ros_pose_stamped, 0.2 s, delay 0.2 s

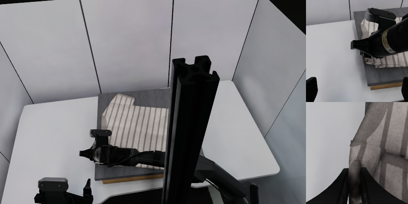R 298 215 140, 56 31 -77, 3 -93 -36, 12. L 111 269 285, 87 -16 -46, -19 -98 -2, 99. Camera -258 74 1049, 65 -11 -75, -17 -99 0
right_pose: {position: {x: 0.2976, y: 0.2153, z: 0.1403}, orientation: {x: -0.939, y: 0.037, z: -0.292, w: 0.178}}
right_gripper: {position: 0.0116}
left_pose: {position: {x: 0.1113, y: 0.2694, z: 0.2854}, orientation: {x: 0.851, y: -0.089, z: 0.516, w: 0.041}}
left_gripper: {position: 0.0992}

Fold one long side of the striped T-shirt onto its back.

right_pose: {position: {x: 0.2929, y: 0.2174, z: 0.1267}, orientation: {x: -0.941, y: 0.021, z: -0.303, w: 0.152}}
right_gripper: {position: 0.0000}
left_pose: {position: {x: 0.1113, y: 0.2693, z: 0.2855}, orientation: {x: 0.851, y: -0.089, z: 0.516, w: 0.041}}
